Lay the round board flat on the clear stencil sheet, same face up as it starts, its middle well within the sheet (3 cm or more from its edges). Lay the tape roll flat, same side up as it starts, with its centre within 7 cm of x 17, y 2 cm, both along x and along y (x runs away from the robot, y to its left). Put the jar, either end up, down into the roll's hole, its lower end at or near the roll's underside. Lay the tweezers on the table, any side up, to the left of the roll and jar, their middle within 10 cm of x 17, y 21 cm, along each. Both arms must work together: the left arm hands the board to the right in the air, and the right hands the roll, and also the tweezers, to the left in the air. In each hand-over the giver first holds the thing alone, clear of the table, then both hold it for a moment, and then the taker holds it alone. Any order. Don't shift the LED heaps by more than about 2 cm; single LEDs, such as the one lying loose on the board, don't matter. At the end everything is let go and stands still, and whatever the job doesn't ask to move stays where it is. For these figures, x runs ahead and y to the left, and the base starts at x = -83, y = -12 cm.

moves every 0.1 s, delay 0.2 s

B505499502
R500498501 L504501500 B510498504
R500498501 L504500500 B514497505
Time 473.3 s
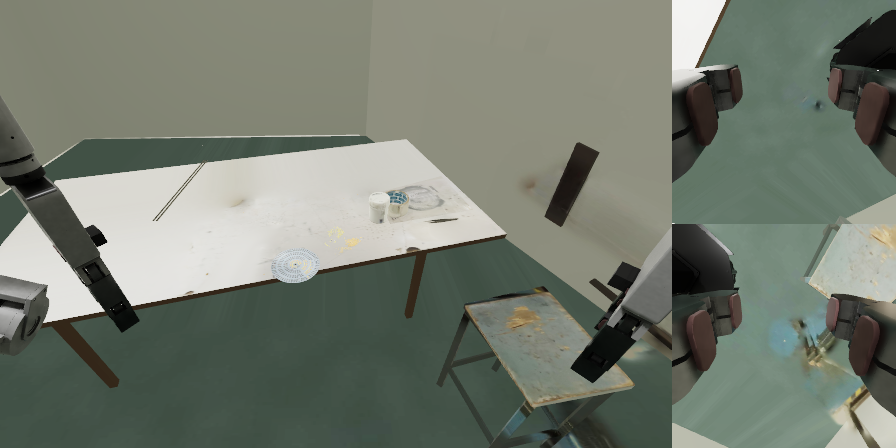C538 R614625324501600499578500563101e671563295 L393624346504600496575494435102e364582316 E500537

L502500500 B517496505
L502501500 B518495507
L502501500 B519494507
B519494508
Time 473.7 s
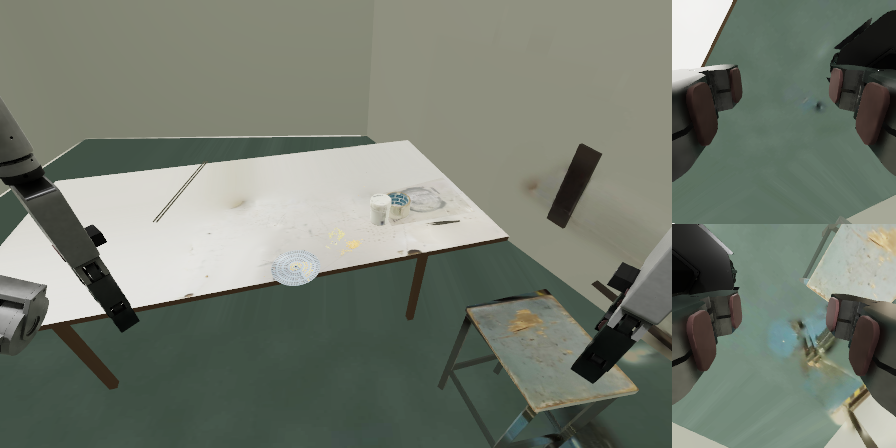C538 R612629327501600499578500563101e669567298 L391627349504600496576495435102e362586318 E500537

B519494508
B519494508
B518494508
B518494507
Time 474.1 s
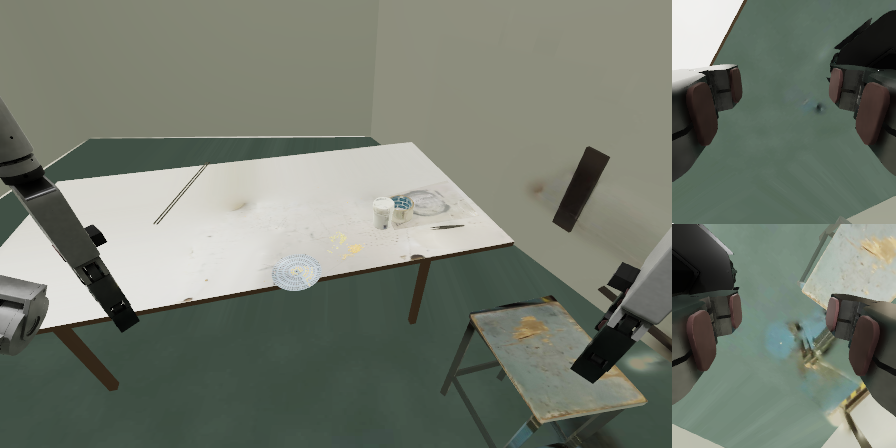C538 R608631329501600499578500563101e665569300 L387629351504600496575495435102e358588320 E500537

B518494507
B518494507
B519494508
B519494508
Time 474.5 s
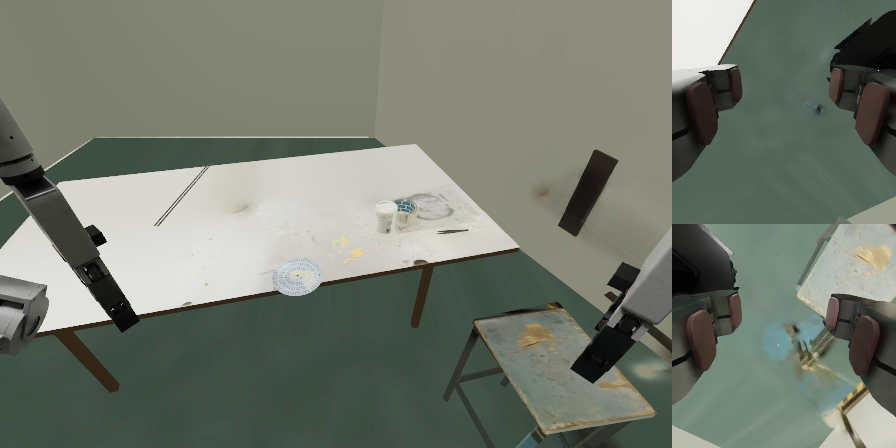C538 R612630327501600499577500563101e670569299 L391629348504600496576495435102e363587317 E500537

B519494508
B518494508
B518494507
B518494508
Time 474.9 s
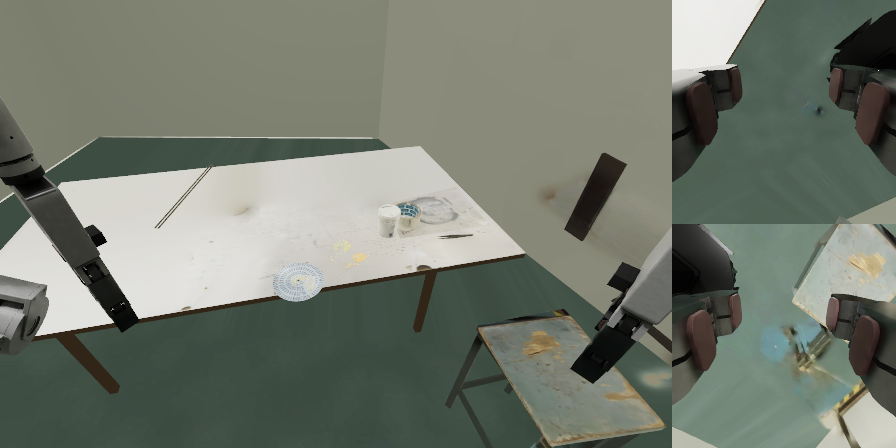C538 R614630326501600499578500563101e671568297 L393628348504600496576495435102e364587317 E500537

B518494508
B519494508
B519494507
B519494507
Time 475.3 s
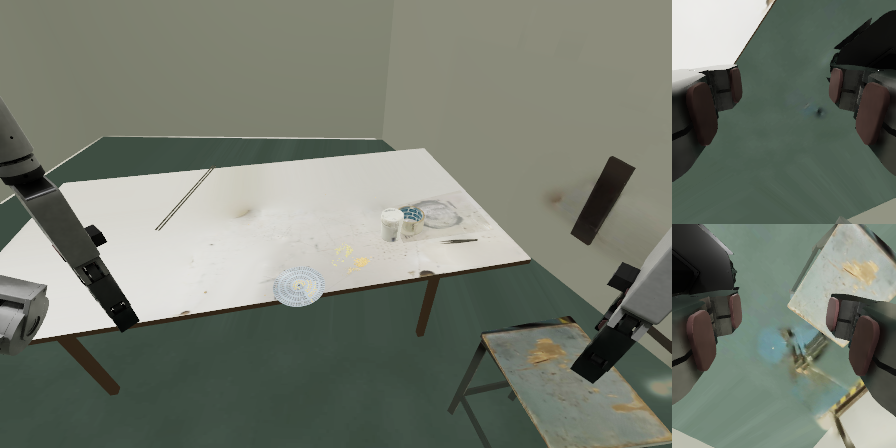C538 R609628327501600499578500563101e667566299 L388626349504600496576495435102e360585318 E500537

B518494507
B518494508
B518494508
B518494508
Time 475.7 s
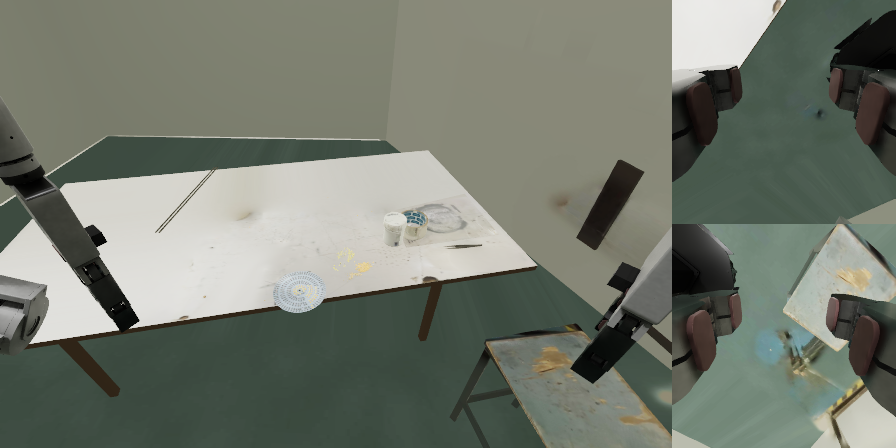C538 R611627328501600499578500562101e668565299 L390625351504600496575495434102e361584320 E500537

B518494508
B518494508
B518494508
B519494507
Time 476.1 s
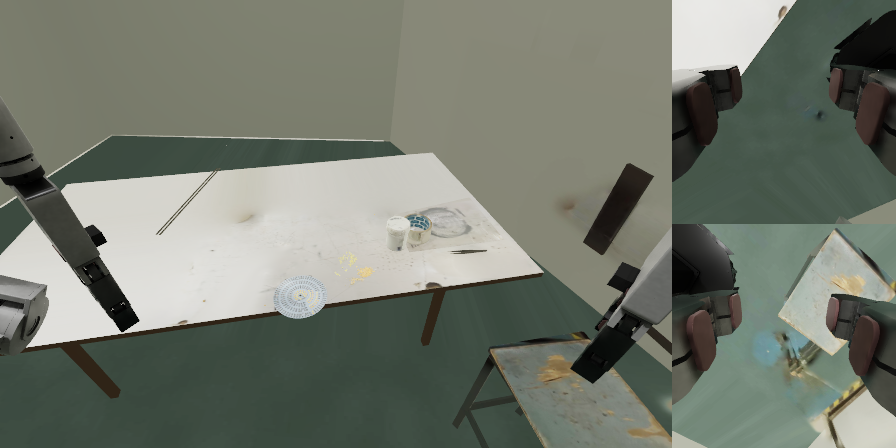C538 R614629327501600499578500563101e671567298 L393628348504600496576495435102e364586318 E500537

B519494507
B519494508
B518494508
B518494508
